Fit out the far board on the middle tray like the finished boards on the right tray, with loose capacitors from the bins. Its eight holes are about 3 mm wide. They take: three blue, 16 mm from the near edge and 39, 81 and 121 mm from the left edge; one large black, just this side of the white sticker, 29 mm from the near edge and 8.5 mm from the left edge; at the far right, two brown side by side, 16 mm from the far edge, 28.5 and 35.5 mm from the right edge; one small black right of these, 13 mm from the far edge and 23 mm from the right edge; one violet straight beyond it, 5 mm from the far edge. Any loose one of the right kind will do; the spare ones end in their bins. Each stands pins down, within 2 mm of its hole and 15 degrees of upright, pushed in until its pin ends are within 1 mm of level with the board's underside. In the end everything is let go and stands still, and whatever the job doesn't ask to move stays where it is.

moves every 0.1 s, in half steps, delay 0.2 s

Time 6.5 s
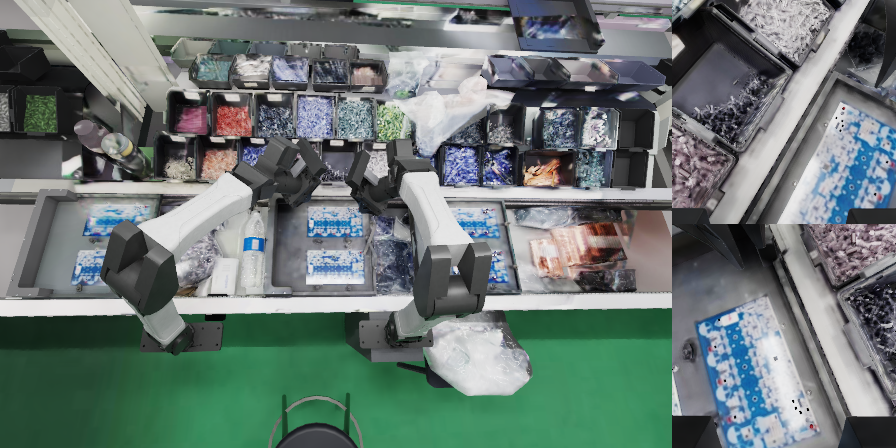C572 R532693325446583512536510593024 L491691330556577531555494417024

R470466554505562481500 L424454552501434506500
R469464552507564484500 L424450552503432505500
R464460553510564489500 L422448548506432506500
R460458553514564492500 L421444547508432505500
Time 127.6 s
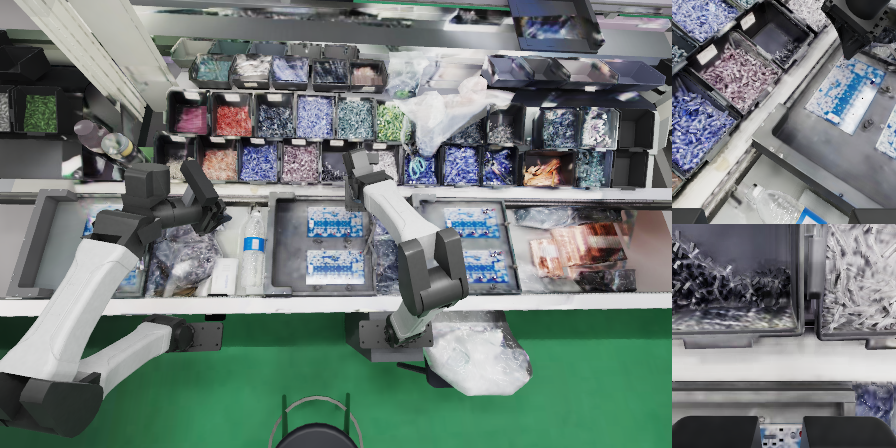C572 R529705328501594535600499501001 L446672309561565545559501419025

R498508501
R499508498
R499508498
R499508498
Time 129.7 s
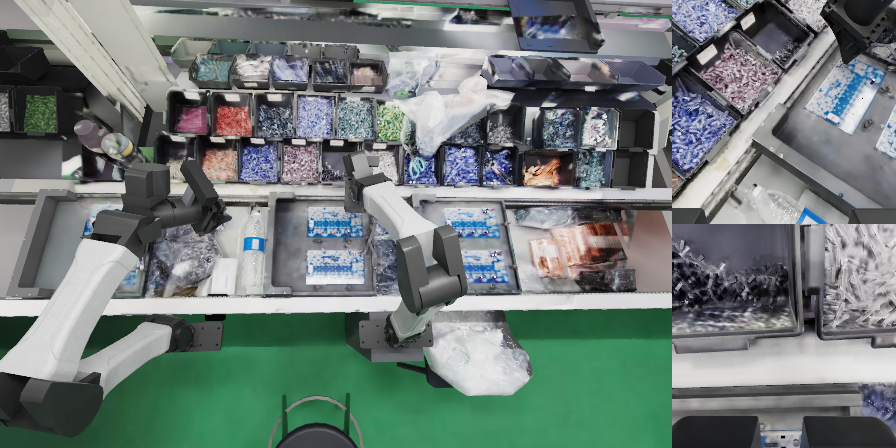C572 R529708328500594535600500498001 L446672309561566544559500419020

L507448561500480507500
L511432571504478507500
R502502499 L513428574506472506500
L515432573504470507500
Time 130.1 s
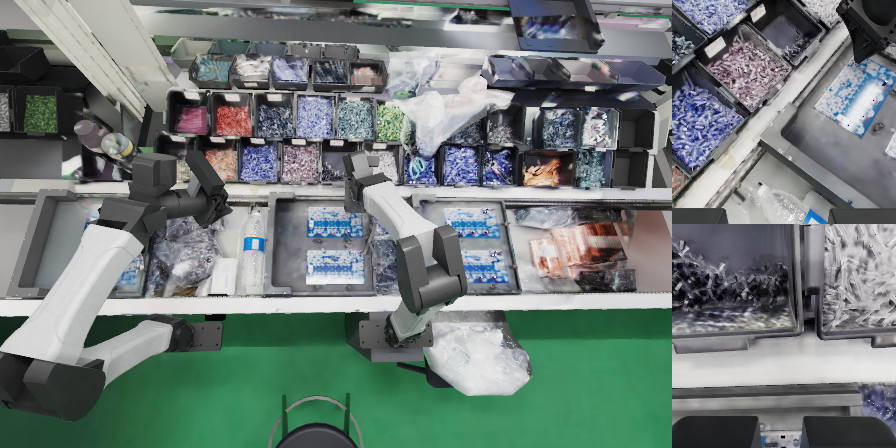C572 R529708328500594535600500498001 L447671314557569545563499422015

L518432578503466508500
L511446559503472505500
R500502500499500498522 L515446562508470505500
R500502500499500498522 L519444566507468503500
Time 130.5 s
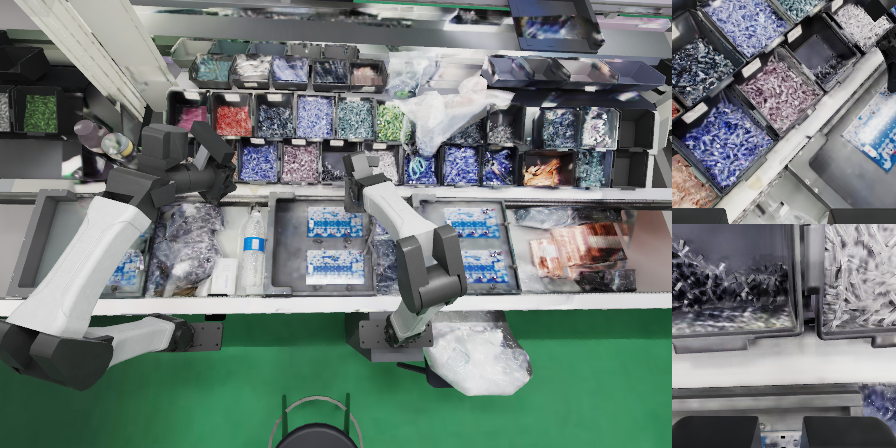C572 R529708328500594535600501498001 L450664325548571551572502431015

R500500500499500498518 L529438576508466505500
L519448557507472503500
L523452556510470501500
L529452562510466501500
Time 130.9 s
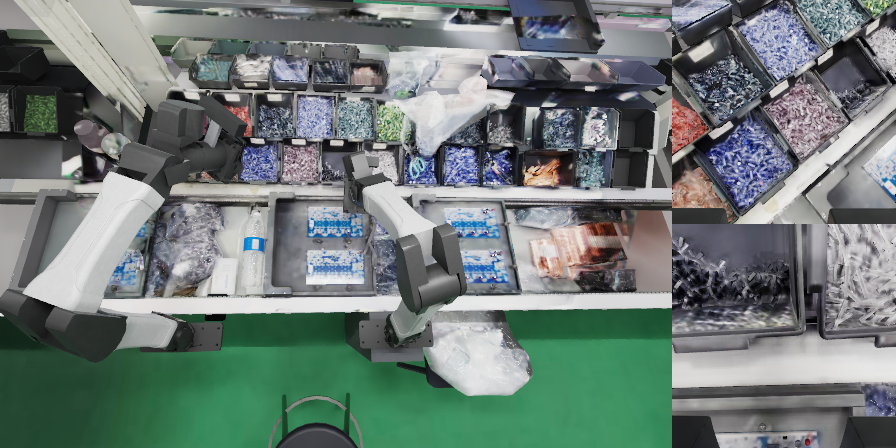C572 R529709328500594535600501498025 L454658335538572558580504441015

L540450572512464500500
L544460571512460497500
L546468570514458496500
R500496504 L544472564513460494500
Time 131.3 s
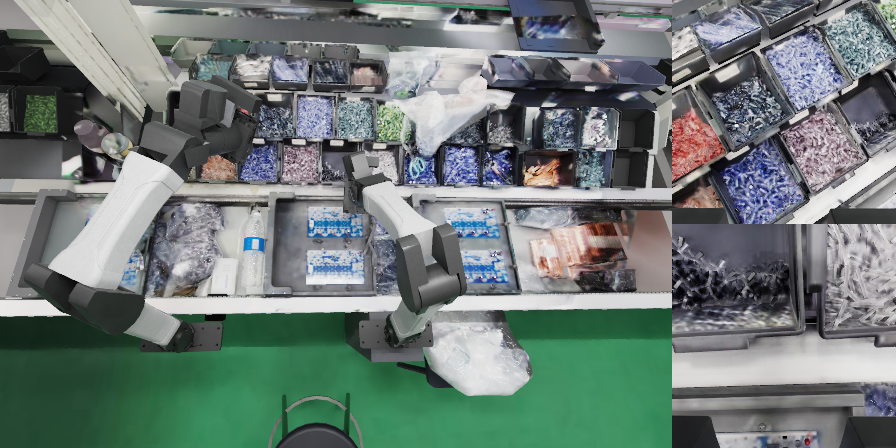C572 R529709328500594534600501498025 L460654344529571565588507453015

R499494506 L549476564516460492500
R497490507 L552478562518458491500
R497490507 L548478555518462491500
R496484509 L550490554518464491500
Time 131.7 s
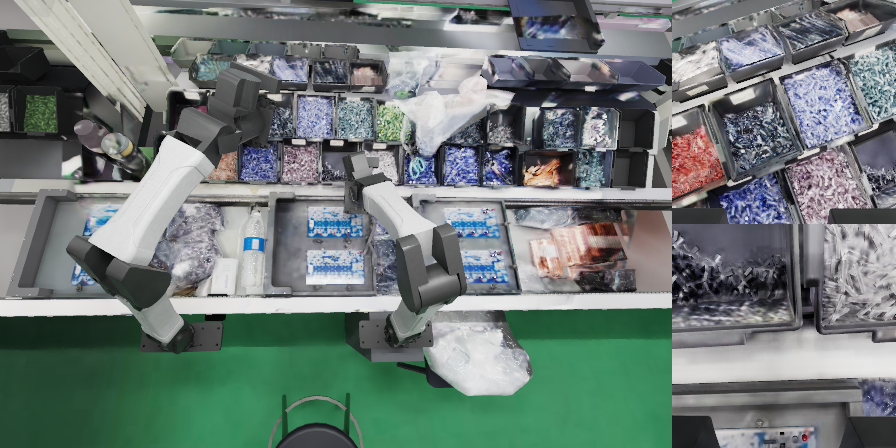C572 R529709327501594533600500498025 L469654354517567572595508470015

R496476512 L548502555518466491500
R493474516507500503500 L543506551518472491500
R492464514509500504500 L540522546514478492500
R492458510508498505500 L539532544512482493500
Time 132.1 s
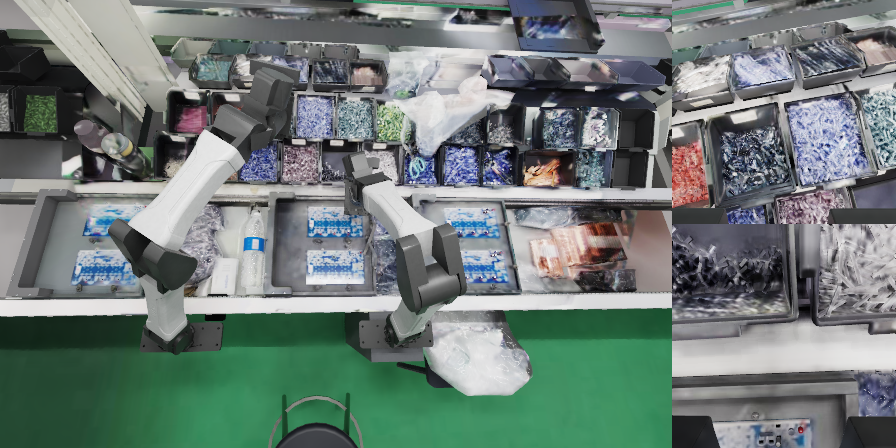C572 R530708326502595531600499498025 L478656363506562579599507486015

R493450504509500504500 L541538547514482492500
R491450512512500504500 L530524533510488494500
R490438511516498507500 L531530528509490495500
R491428505517496508500 L533530531510490494500
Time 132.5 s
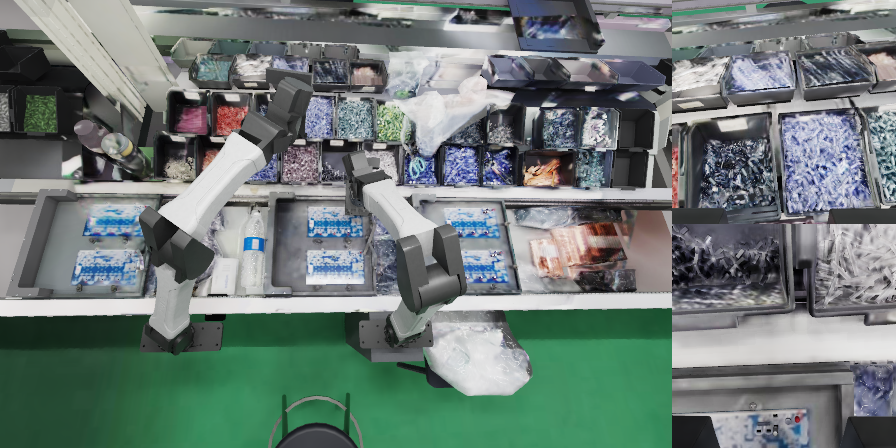C572 R531707324503596528600497498024 L484666369501558581600505495015

R492422498517494508500 L539544537512488493500
R489432502515492509500 L532540525507492496500
R492440503517484513500 L533548522505492497500
R494444499517474516500 L533544527509490495500
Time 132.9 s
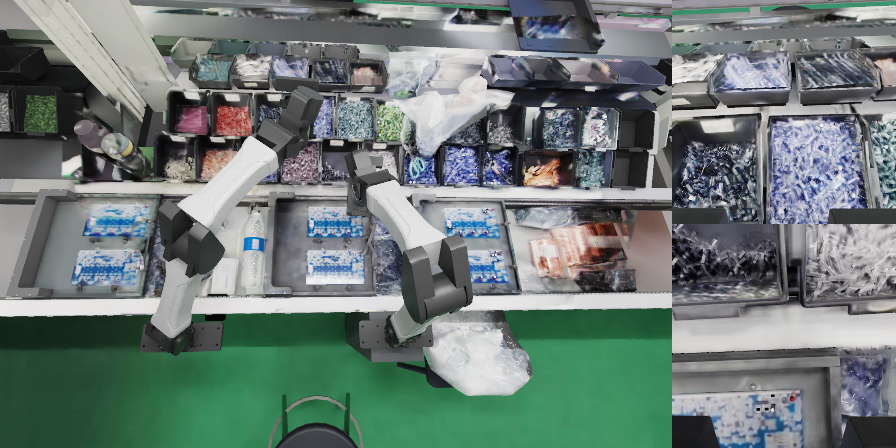C572 R531701322503595530600498498024 L488674374498555584600503500015

R497446495515470517500 L533540527510490494500
R504448488518462517500 L528532518509492495500
R510454482519456519500 L522516512507494496500
R509454480522450520500 L515498509507496496500
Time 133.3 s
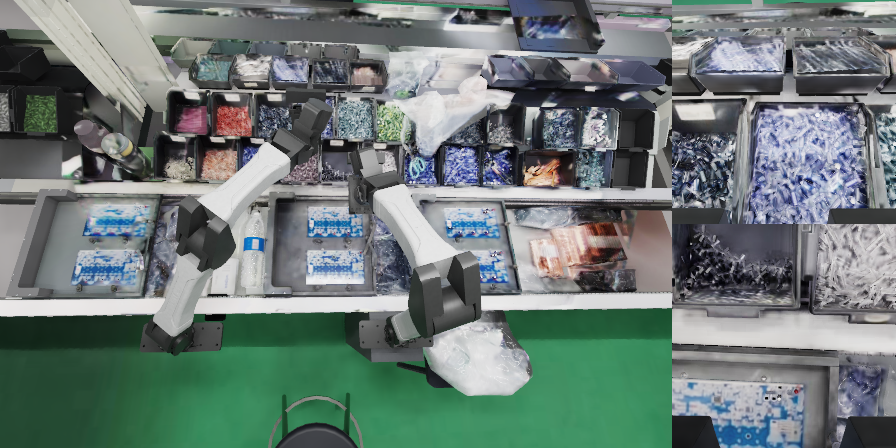C572 R531695322495594535600502507024 L492684377495554584600502504015

R507452484526446519500 L511492507505498497500
R504452483530444519500 L510492505
R501456483534444517500 L510494505
R499456484535444514500 L510494505
